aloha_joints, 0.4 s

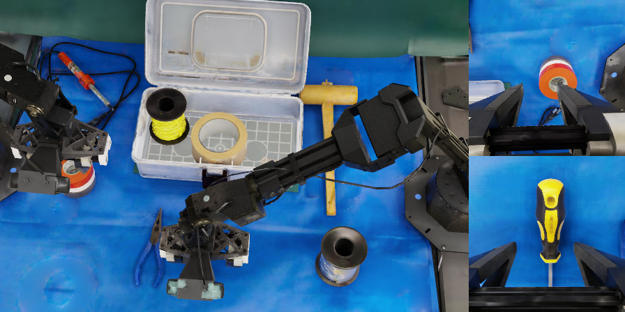R joints 19 35 -10 0 66 -72, -153 -6 19, 2 -3 -100, 0 100 -3, 62. L joints -16 -20 36 0 75 74, -62 235 164, 1 1 -100, 0 100 1, 32. Camera -643 -97 1200, 52 5 -85, 9 -100 0
[-0.272, -0.356, 0.620, 0.002, 1.316, 1.300, 0.51, 0.334, 0.615, -0.167, 0.004, 1.153, -1.248, 0.98]

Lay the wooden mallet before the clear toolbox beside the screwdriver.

[-0.272, -0.356, 0.620, 0.002, 1.316, 1.300, 0.52, 0.210, 0.227, 0.215, -0.042, 1.058, -1.367, 1.00]
